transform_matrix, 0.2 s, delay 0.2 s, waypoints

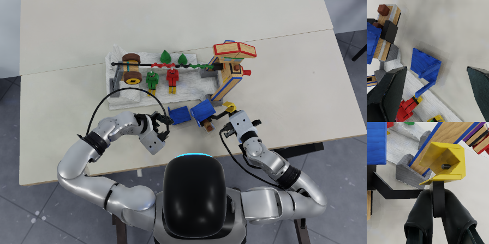R 293 -130 83, 87 32 -37, 42 -87 25, 8. L 252 83 82, 13 -60 -79, -40 70 -59, 62. Camera -32 36 1013, 31 -1 -95, -4 -100 0
right matrix: 0.243 0.422 0.873 0.293 0.376 -0.871 0.316 -0.130 0.894 0.251 -0.370 0.083; gripper: 0.008
left matrix: -0.910 -0.395 0.129 0.252 -0.389 0.701 -0.598 0.083 0.145 -0.594 -0.791 0.082; gripper: 0.062

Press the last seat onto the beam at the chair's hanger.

right matrix: 0.240 0.421 0.875 0.294 0.374 -0.872 0.317 -0.130 0.896 0.251 -0.367 0.084; gripper: 0.000
left matrix: -0.771 -0.625 0.120 0.264 -0.526 0.520 -0.673 0.089 0.359 -0.583 -0.729 0.085
